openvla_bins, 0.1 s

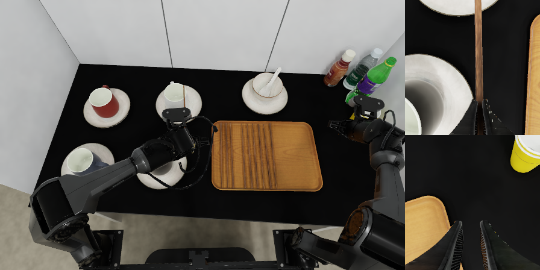R 448 -23 773, 16 -11 98, 96 27 -13, 16. L -52 26 774, 2 6 100, 100 -8 -1, 5. Camera 832, 0 -44 -90

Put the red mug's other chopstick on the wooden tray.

128 128 128 128 128 128 41 139 132 129 128 130 129 0
